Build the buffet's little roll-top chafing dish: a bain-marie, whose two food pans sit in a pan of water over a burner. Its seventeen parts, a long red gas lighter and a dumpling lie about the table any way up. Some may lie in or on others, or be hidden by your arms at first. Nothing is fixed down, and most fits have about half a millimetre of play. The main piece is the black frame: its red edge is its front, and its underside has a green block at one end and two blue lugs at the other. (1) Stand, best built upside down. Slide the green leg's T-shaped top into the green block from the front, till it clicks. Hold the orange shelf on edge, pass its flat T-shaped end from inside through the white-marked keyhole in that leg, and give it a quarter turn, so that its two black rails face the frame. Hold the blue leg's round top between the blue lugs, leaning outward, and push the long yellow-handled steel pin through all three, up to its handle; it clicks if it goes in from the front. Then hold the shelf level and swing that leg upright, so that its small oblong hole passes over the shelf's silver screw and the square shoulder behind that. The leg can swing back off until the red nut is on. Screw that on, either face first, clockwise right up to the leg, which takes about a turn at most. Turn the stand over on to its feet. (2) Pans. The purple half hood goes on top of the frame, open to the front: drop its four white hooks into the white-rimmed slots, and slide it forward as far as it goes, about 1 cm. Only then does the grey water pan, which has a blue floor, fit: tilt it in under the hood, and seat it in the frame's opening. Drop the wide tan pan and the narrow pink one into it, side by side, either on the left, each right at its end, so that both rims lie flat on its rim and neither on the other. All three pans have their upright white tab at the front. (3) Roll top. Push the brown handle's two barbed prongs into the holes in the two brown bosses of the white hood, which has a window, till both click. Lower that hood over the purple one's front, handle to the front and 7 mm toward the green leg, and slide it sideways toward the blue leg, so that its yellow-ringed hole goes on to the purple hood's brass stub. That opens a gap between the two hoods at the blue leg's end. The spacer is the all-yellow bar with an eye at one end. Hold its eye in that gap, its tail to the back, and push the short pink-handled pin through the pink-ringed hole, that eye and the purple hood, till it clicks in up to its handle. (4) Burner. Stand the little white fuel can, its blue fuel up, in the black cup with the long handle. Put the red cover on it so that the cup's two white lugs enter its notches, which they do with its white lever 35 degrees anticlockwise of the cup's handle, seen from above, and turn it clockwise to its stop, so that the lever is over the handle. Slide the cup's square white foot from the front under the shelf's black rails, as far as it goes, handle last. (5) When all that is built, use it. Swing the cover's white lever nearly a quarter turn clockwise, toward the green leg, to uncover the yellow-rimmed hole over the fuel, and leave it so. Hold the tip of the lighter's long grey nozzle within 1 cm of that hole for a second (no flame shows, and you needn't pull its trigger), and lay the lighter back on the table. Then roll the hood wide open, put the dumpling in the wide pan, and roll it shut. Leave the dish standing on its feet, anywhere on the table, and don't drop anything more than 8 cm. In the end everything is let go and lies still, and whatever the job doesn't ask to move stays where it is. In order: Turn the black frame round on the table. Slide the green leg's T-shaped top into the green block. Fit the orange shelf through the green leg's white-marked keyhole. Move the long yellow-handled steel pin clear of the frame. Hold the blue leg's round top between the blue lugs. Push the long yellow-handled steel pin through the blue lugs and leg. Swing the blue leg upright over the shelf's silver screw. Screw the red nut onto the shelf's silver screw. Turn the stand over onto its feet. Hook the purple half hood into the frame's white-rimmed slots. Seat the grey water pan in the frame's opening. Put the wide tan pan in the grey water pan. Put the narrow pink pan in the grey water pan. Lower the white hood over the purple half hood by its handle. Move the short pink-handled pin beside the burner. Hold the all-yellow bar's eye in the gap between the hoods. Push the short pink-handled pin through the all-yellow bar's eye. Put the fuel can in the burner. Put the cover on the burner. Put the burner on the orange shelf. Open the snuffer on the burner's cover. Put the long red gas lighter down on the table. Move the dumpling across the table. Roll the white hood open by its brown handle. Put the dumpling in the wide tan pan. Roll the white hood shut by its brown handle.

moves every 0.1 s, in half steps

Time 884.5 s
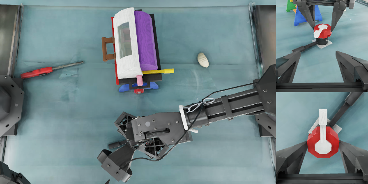C576 R501686261499600497422501562049 L486675228533514593594503466059

R498508503
R498508503
R498506503
R499508502
R498506503
R499508502
R499508502
R499508502
R498506503
R498506503
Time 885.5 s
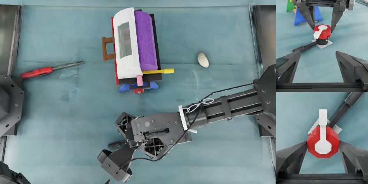C576 R501687261499600497422501562049 L486675228533514593594503466059

R498504503
R498504503
R498504503
R498504503
R498504503
R499504502
hold
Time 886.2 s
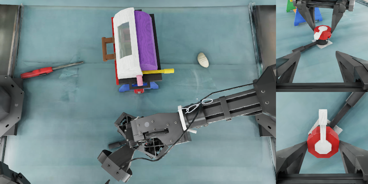C576 R501688261500600497421502562049 L486675228533514593594503466059

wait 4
R498498503
R497498505
R497500505
R495502504
R496502502
R496502502
